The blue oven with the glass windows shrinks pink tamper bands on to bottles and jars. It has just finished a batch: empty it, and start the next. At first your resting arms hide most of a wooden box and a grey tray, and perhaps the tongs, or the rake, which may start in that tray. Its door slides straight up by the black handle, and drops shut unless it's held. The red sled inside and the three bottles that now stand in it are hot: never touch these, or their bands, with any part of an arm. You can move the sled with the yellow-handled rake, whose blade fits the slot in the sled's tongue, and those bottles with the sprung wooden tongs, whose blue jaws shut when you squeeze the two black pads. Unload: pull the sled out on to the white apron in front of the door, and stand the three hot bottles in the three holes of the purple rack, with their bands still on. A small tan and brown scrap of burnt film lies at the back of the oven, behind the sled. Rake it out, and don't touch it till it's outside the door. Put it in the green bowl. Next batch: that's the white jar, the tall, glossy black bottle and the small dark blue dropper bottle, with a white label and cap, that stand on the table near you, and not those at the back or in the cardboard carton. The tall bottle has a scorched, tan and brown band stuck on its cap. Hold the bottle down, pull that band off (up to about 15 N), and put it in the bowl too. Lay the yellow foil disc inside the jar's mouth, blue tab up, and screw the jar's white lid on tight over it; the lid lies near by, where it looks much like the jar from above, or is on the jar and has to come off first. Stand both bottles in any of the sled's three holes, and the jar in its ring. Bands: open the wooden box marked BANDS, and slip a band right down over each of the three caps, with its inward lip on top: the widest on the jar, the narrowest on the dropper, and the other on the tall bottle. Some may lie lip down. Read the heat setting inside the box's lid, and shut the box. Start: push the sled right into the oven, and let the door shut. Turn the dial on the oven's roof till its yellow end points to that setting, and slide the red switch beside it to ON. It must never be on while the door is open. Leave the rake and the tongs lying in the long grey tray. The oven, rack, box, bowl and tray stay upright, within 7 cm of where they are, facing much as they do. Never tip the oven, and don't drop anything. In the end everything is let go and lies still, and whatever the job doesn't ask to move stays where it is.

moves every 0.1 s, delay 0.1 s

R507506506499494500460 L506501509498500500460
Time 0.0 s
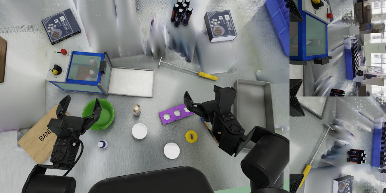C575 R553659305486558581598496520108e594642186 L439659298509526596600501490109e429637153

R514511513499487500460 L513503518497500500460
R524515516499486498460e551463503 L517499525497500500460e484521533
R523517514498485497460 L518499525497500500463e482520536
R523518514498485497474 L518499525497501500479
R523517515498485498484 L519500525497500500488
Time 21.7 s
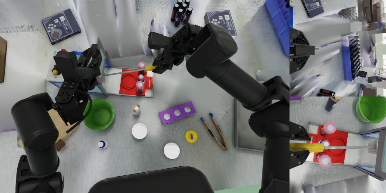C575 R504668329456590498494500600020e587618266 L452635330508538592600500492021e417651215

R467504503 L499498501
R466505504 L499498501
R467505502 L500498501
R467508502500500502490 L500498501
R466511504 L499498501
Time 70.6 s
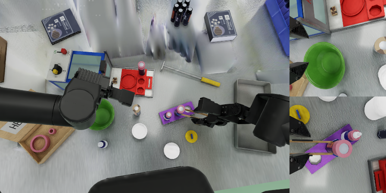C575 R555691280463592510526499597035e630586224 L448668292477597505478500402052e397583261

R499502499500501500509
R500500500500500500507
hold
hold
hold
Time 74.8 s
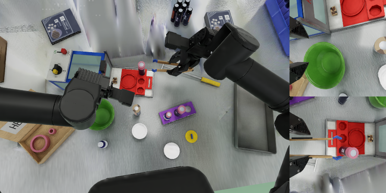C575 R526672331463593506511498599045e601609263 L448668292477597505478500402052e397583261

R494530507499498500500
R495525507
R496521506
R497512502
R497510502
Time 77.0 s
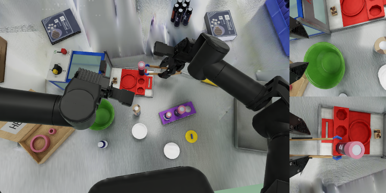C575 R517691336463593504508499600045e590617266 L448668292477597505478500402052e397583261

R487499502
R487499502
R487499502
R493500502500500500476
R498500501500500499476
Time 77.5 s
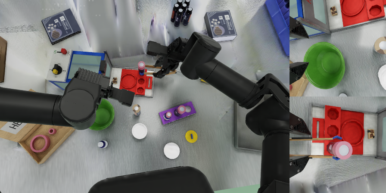C575 R511691336462593504508499600040e586618268 L448668292477597505478500402052e397583261

R500499501500500499480
R499499501500500500487
R499499501500500500486
R499499500500500500486
R499494500
R500488500
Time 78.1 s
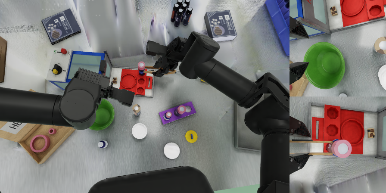C575 R511691336464593504508499600034e585617268 L448668292477597505478500402052e397583261

R499484501
R499484501
R499479501
R499474501
R499481502
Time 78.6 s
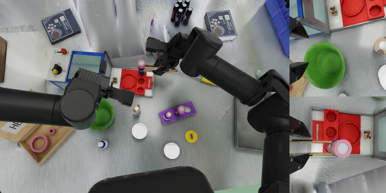C575 R511684336464593503508500600034e586615269 L448668292477597505478500402052e397583261

R500492503
hold
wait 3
R518485499
R536472499500502500490
R547464502501503500490
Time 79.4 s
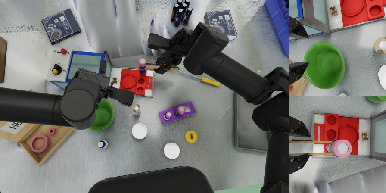C575 R518677336463593503508500600035e592610268 L448668292477597505478500402052e397583261

R546464501501502500490
R545466500501502500490
R543468499
R538475494501502500490
R535481491501503500490
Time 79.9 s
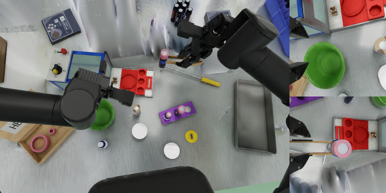C575 R537662335463593504511500599035e605602262 L448668292477597505478500402052e397583261

R521490492
R520496487
R522499479500501500490
R526499479
R525500478500502499490
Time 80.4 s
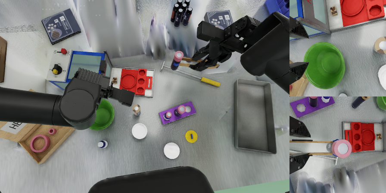C575 R551658328463593506514499599035e616597251 L448668292477597505478500402052e397583261

R526501476500502500490
R525501477500502500490
R524504476500503499490
R522506472
R518506476499502499490
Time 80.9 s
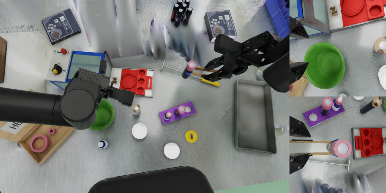C575 R562659316464593508518499598035e625591238 L448668292477597505478500402052e397583261

R514511476
R510516472500502500490
R509515474
R507518474499502499490
R502522472
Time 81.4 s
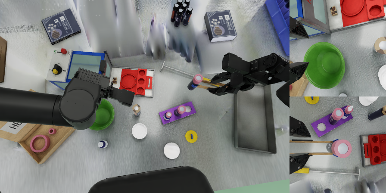C575 R567665305464593510522498598035e630583226 L448668292477597505478500402052e397583261

R502522471499501500490
R502522471499502500490
R502522472
R500521472498501500490
R500514482
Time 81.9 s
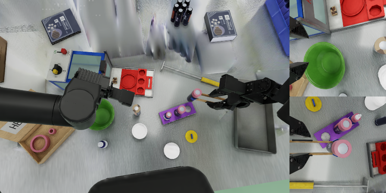C575 R568674293464593511524498597035e631578220 L448668292477597505478500402052e397583261

R501512485499501499490
R500511487
R500511486
R500509489499501500490
R500506493
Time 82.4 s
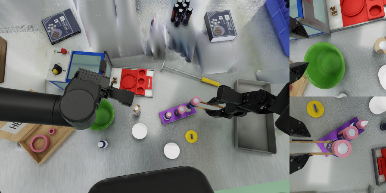C575 R568680287465593510526499597035e631576218 L448668292477597505478500402052e397583261

R500506495
R500507497e500498502
R500508498
R500508498
R500508498
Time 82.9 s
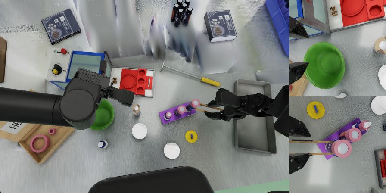C575 R569683285466593510526499596035e631576219 L448668292477597505478500402052e397583261

R499506499
R500504499
hold
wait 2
R499503500 L514500503
R499505500 L528500505500499500500
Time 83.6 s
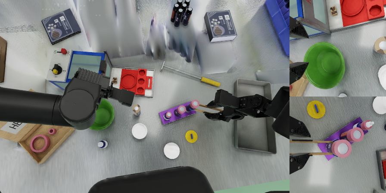C575 R568685285466593510526499597035e631577219 L450668293477597505478500402052e400584263

R499507500 L537499506500498500500
R499509500 L537500506
R499506499 L524500504
R500505499 L518500504500499500500
R500506500 L519500506
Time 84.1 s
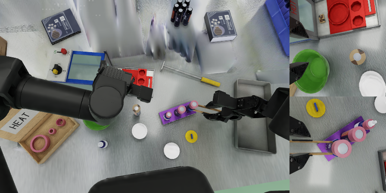C575 R568688285465593510526499597035e631579220 L463668295476597505480500402052e413585270

R500507500 L522500510500498500500
R499507499 L519500513
R500504500 L517500522500498500500
L516501530500498500500
L513501528
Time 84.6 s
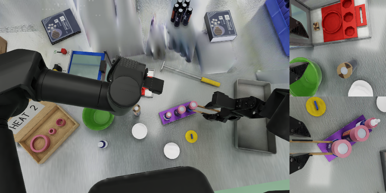C575 R568690285466593510526499596035e631581221 L473668305476597505483500401052e422586274

L506505524499498499500e512499503
L501510523499498499500e509501502
L493516526501497500500
L489523522
L487524516500498500500
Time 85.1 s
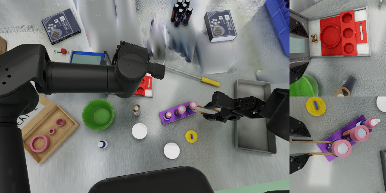C575 R568690285465593510526499597035e631581221 L473675317477597504486501401052e426589275

L484525515499497500500
L483526516499497500500
L483525514
L489516509500498500500
L491513508
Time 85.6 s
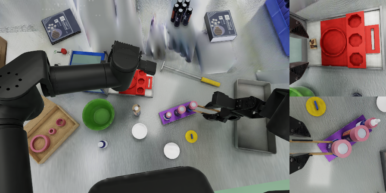C575 R568690285465593510526499597035e631581221 L466686323476597502489500401052e425596274

L492512508
L492512507500499500500
L493510506
L494508506
L496507505500499500500
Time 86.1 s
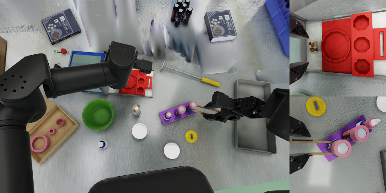C575 R568690285465593510526499597035e631581221 L463691326476597502490500401052e425599273

L496506504
L498505504
L498505504
L498505504
L498503502
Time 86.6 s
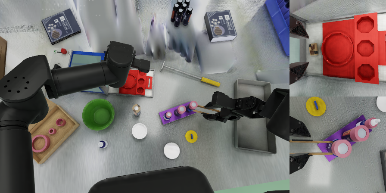C575 R568690285465593510526499597035e631581221 L461694328476597502491499400052e426600273

hold
hold
hold
R500504500 L498510501501499500500
R500508500 L496520502
R500507499500500501514 L495525499
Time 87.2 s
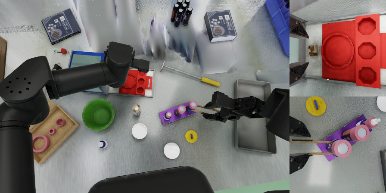C575 R568691285465593510526499597035e631581221 L461696329476597503491501400052e426602272

R500503498500500501509 L496523499
R501501499500500500507 L496519499
R502501499 L497515500
R510495497 L499508500500500500460
R519488494 L500502500500500500460
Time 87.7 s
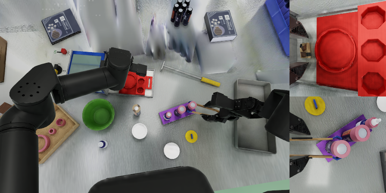C575 R568691285464593510525499597044e631579220 L458706329476597502492500400044e427607271

R527484493500503499500 L501500500500500500460
R529483494500504499500 L501500500500500500468
R531482500500510499500 L501500500500500500468
R533480505499515499500 L500500500500500500468
R524487505500511499500
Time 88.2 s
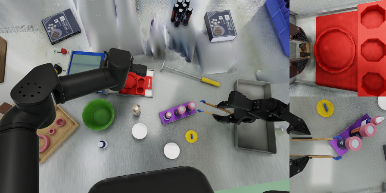C575 R580683284465593513535500594044e631569214 L458706329476597502492500400033e428607271

R524488506501512499500
R528486506500516499500
R534486508500519498500 L502492500
R531490508500519499500 L504485500
R525496505500517500500 L506473501
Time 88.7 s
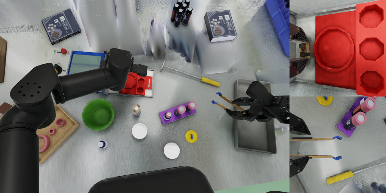C575 R594677288471593523561500579044e630562209 L460704328476597502491500400033e427606271

R521500504500514499500 L506465501
R518501503499513499500 L508462501
R519503504499515500500 L504477501
R521506505500517500500e500499502 L500492501
R522510504500518500500e500502504 L497499500
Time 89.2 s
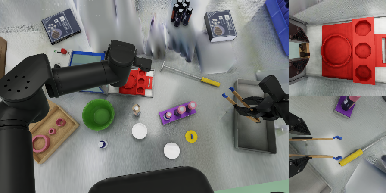C575 R604677291479593530580500560044e630562208 L463691328476597503491501400033e427599273

R522512503499518499500 L498500500
R521514503499519499500
R520513503499519500500
R520513503499518500500 Le499505498
R521513504500518500500 Le499505498
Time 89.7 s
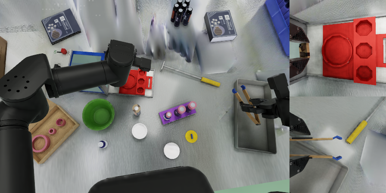C575 R615683293490594534595499530044e630566210 L462691329476597503491501400033e426600273

R520513504500518500500
R521513503499518500500
R520513504500518500500
R520513504500519500500
R517515502499516500500
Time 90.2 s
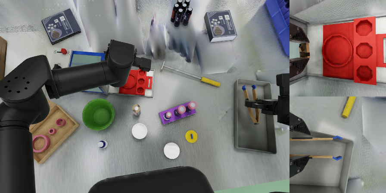C575 R624689296501593536600499500044e631570212 L462691328476597502492500400033e426600273

R514517502499512500500
R507521501500507500500
R503525498
R500526496
R500525496
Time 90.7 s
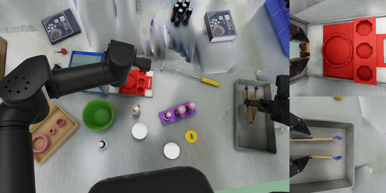C575 R628699297506593536599499486044e631577216 L462691328476597502492500400033e426601273

R500520497
R500516497
R501509498499500500512
R500504498499500500512
R501501498499500500509
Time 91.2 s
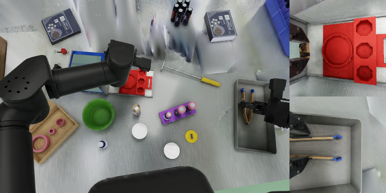C575 R628705297506593535599499486050e631581218 L462691328476597502492500400033e426601273

hold
hold
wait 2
R500495500
R500489500
R500482501
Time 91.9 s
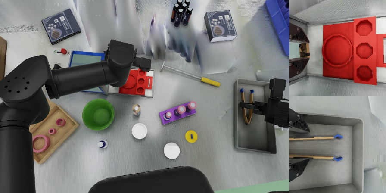C575 R628705296505594534599499486056e631581218 L462691328476597502492500400033e426601273

R501481500
R501483501
R501487501
R501489501
R501491500 Le499505498
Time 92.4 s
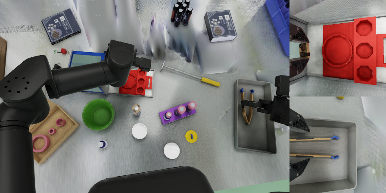C575 R628697297505594534599500486056e631576216 L462691328476597502492500400033e426601273

R501491500 Le499505498
R501492500 L500501498
R501492500
R501493500
R501496500
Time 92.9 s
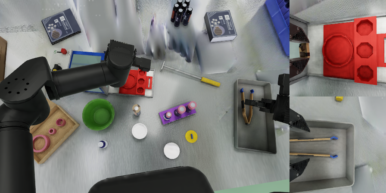C575 R628694297505594534599499486056e631574215 L462691328476597502492500400033e425602272

hold
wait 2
R492496502501496501500 L500492488500499498490
R484493505502492502500 L500483476500499496490
R480491507502490502500 L500478470500499495490
R488494505501494501500 L501486482500499496490
